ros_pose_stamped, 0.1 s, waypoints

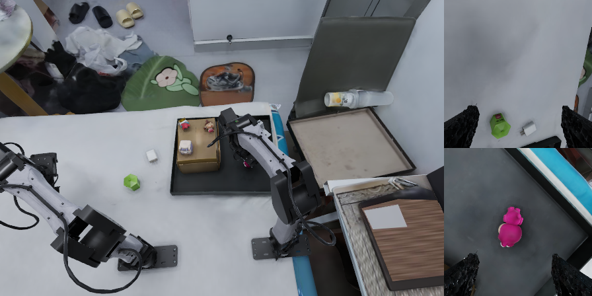R 310 -155 115, 16 -28 -95, -79 -61 4, 70. L 238 476 227, 40 18 -90, 91 4 42, 78. Camera -111 -38 959, 48 -2 -88, -8 -100 -2
right_pose: {position: {x: 0.3100, y: -0.1548, z: 0.1148}, orientation: {x: 0.886, y: -0.434, z: 0.137, w: 0.092}}
right_gripper: {position: 0.0701}
left_pose: {position: {x: 0.2377, y: 0.4758, z: 0.2268}, orientation: {x: 0.662, y: 0.715, z: 0.209, w: 0.089}}
left_gripper: {position: 0.0781}

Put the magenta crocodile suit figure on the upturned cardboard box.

right_pose: {position: {x: 0.3221, y: -0.1645, z: 0.1073}, orientation: {x: 0.871, y: -0.448, z: 0.172, w: 0.106}}
right_gripper: {position: 0.0708}
left_pose: {position: {x: 0.2374, y: 0.4749, z: 0.2271}, orientation: {x: 0.662, y: 0.715, z: 0.209, w: 0.089}}
left_gripper: {position: 0.0779}
